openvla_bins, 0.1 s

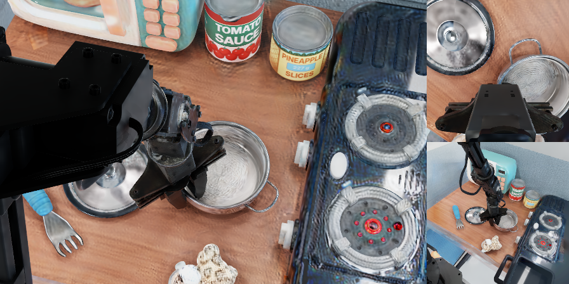R -30 48 702, 9 43 90, 83 -53 18, 9. Camera 660, 0 -49 -87

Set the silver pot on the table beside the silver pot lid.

128 128 128 128 128 128 0
